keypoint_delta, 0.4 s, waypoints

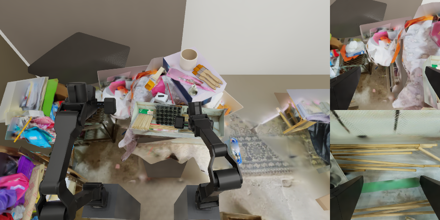R 152 888 445, 2 87 49, 99 4 -11, 74. L -275 674 439, 0 68 73, 100 1 -1, 86. Camera 864, 1 86 51, 100 -1 0

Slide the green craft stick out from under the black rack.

R499493499501499498492500501 L500500500
